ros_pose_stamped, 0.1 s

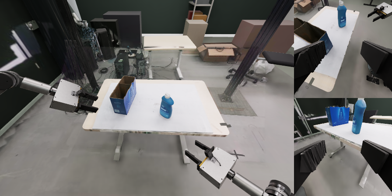R 555 -228 80, 74 61 -30, 63 -77 -1, 72. L 703 263 251, 22 -72 -66, -96 -29 0, 72. Base. Camera 296 -2 680, 72 1 -69, 1 -100 0
right_pose: {position: {x: 0.5550, y: -0.2279, z: 0.0801}, orientation: {x: -0.759, y: -0.267, z: -0.557, w: 0.204}}
right_gripper: {position: 0.0720}
left_pose: {position: {x: 0.7030, y: 0.2626, z: 0.2506}, orientation: {x: 0.732, y: -0.542, z: 0.332, w: 0.247}}
left_gripper: {position: 0.0717}
base: {forward: 0.0000, left: 0.0000, turn_left: 0.000}

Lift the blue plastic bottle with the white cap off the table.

right_pose: {position: {x: 0.5577, y: -0.2156, z: 0.0887}, orientation: {x: -0.734, y: -0.295, z: -0.566, w: 0.232}}
right_gripper: {position: 0.0709}
left_pose: {position: {x: 0.7101, y: 0.2462, z: 0.2994}, orientation: {x: 0.732, y: -0.542, z: 0.332, w: 0.247}}
left_gripper: {position: 0.0718}
